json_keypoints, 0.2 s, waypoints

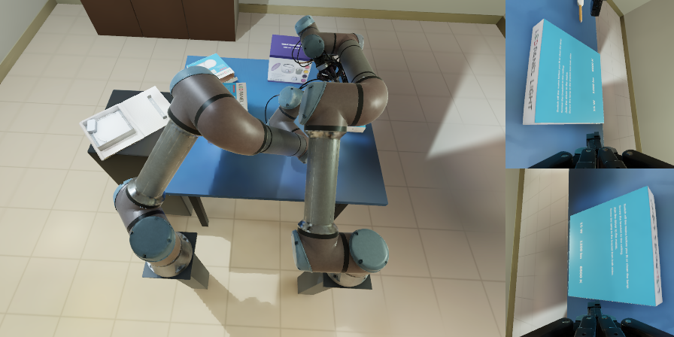R 772 -329 122, -17 -63 -76, 2 77 -64, 0. L 561 -302 128, 29 -73 -61, -2 -65 76, 0. Camera -189 28 986, 49 1 -87, 5 -100 2
{"right": {"points": [792.5, -253.8, 213.0, 771.5, -336.9, 128.4, 771.9, -321.6, 115.6]}, "left": {"points": [527.0, -213.5, 202.0, 561.1, -308.3, 136.0, 561.6, -295.1, 120.4]}}

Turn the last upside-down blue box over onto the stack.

{"right": {"points": [798.0, -264.8, 198.6, 777.2, -348.3, 114.3, 777.6, -332.6, 101.2]}, "left": {"points": [527.7, -230.5, 184.9, 561.7, -325.2, 118.8, 562.1, -312.3, 103.5]}}
